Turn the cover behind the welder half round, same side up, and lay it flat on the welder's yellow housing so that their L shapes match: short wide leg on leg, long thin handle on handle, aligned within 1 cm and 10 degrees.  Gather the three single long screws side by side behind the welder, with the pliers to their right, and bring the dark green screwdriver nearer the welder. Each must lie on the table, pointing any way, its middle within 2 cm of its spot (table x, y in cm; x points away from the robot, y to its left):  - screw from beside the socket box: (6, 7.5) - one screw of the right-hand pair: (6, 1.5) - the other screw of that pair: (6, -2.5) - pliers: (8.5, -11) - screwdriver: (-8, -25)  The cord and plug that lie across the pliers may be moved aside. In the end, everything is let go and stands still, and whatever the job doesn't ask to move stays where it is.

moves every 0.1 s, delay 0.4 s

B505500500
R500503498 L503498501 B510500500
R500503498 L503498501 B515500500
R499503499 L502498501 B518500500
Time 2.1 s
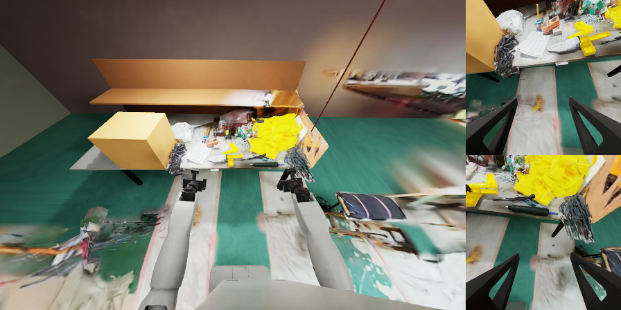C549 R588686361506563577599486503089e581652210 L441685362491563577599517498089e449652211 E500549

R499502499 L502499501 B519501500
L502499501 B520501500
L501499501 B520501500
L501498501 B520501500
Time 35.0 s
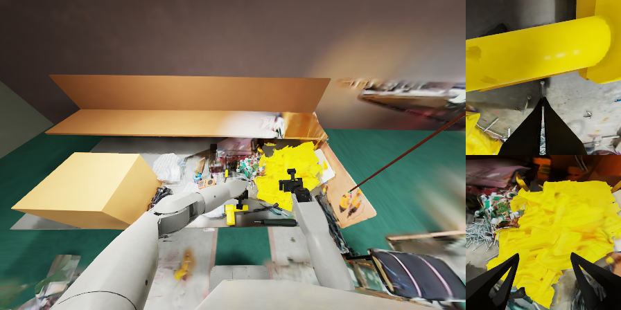C549 R589685359506563577599486503089e583651209 L515731346500600500401500512002e446622282 E500549

L445501509500496501498
L458504505
L481508500
L499512496
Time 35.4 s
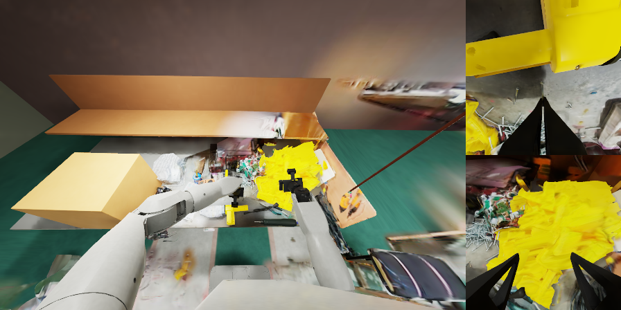C549 R589685359506563577599486503089e583651209 L504726347501600500400501509002e436619282 E500549

L503513495
L504513494
L502508496
L500503499
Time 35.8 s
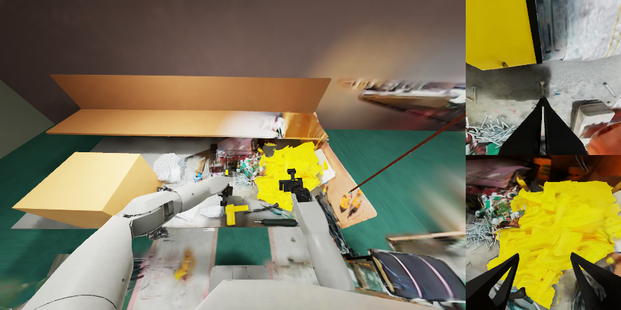C549 R589685359506563577599486503089e583651209 L488728350500600500400500506002e427617280 E500549

hold
hold
L501499502
L501499501
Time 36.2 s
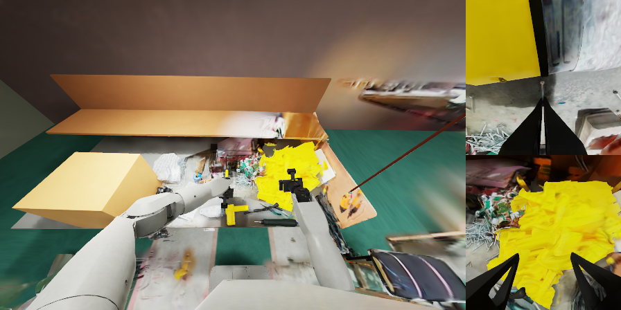C549 R589685359506563577599486503089e583651209 L489732348500600500400500507002e429619279 E500549

hold
R497501496496493500500 L501499501501500500514
R493503493493486500500 L500499501501500500515
R490505486487475497500 L500487500500500500512
R493505482483467495500 L500476500
R485506477479457492500e606461534 L513474502500498499500
R479508471474449489500e615447552 L520476512501496500500
R477512464470441484500e616434569 L542484513501499500500
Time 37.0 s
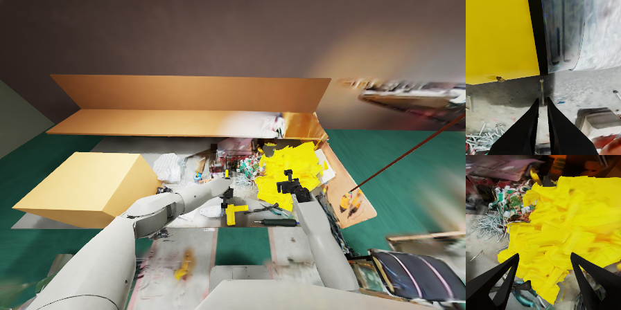C549 R584687357495569572598489518089e590650209 L490732348500600500400500506015e429618279 E500549

R479515457466434479500e611424586 L563490510500503499500
R483523450466429472500e597421596 L572493504500513498509
R489529445466425466500e579422601 L568495500500521499509
R494544441470423461500e558432596 L542497501501518500506
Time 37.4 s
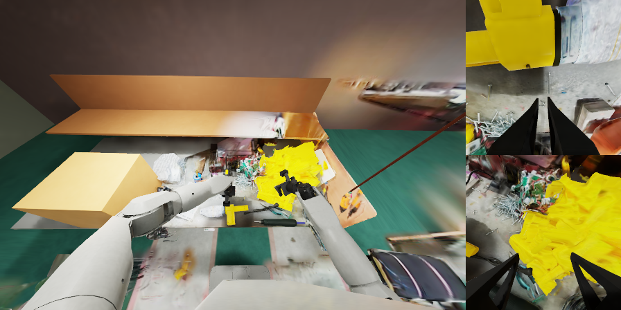C549 R576688353477578558587490548089e610644215 L493724349499600500400499503015e429617280 E500549

R497559435474421456500e538442590 L523497503501511500500
R502567434478424455500e525453579 L505498504500505501500
R506572437483427456500e513463569 L496499505
R513565445486437460500e506471557 L498499502
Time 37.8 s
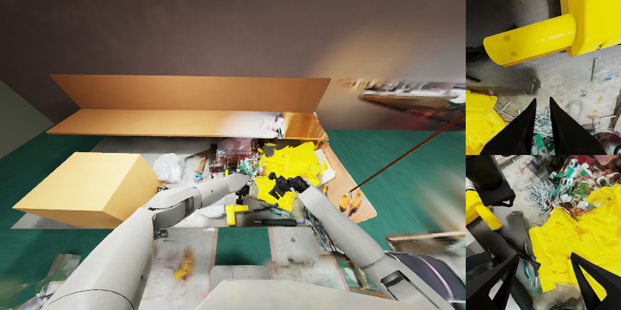C549 R564691348466588535558491581089e624635229 L519722349501600500402501522023e444618286 E500549

R518554457490448466500e502477545 L499499501
R520535473494463475500e501483532 L498499501
R518518490497479484500e501489520 L498499501
R510500507500495495500
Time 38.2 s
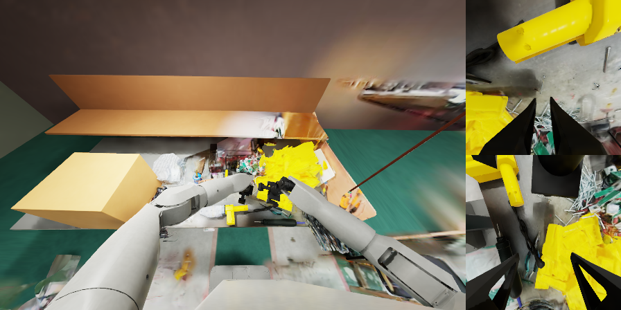C549 R556702337476596512514491599089e629628243 L522722350500600500404501528023e449617287 E500549

R504493512
R502497505
hold
R500501498
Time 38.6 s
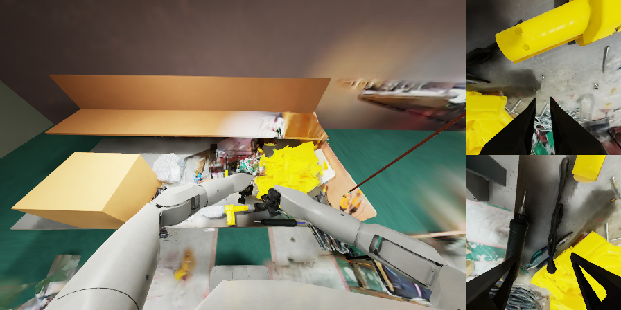C549 R559715325499600498473502596089e629624252 L522722350500600500404500528023e449617287 E500549

hold
hold
hold
R501514501500500500460 L502510495
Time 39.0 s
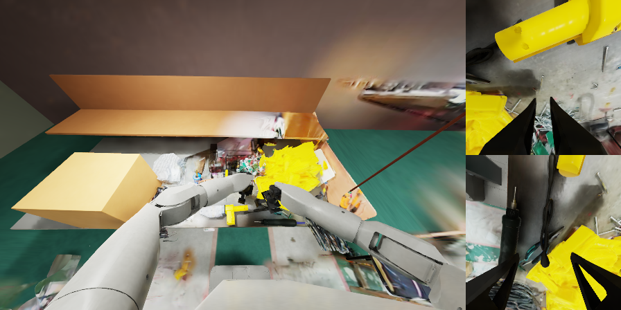C549 R559713328499600500474500597089e629623253 L522722351500600500404500528023e449617287 E500549

R501529501501501500460 L503521489500500499500
R501536499500501500467 L502526490
R496534495499500500487 L504527491
R494523497 L504522494
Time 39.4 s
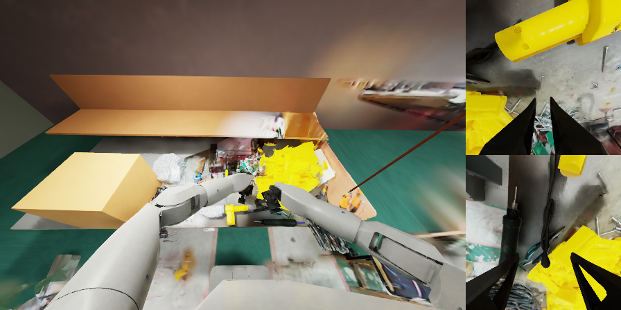C549 R560714328499600500474500597083e629623253 L521722351500600500404500529023e449617287 E500549

R495515500 L505515497
R497507501 L504508498
R499502502 L503503498
R499499502 L502502497
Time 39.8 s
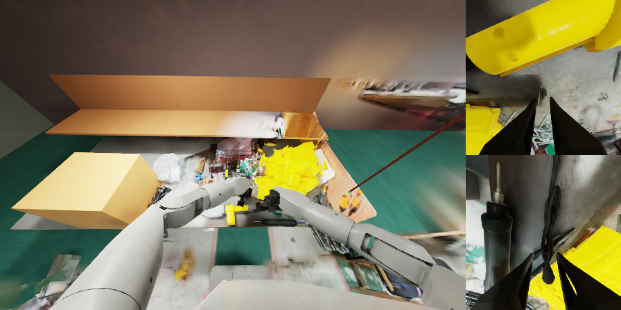C549 R562726328501600500476500597041e625627252 L521730349500600500404500529023e452619286 E500549

R499499502 L501502497
L501502498
L501502498
L501502498
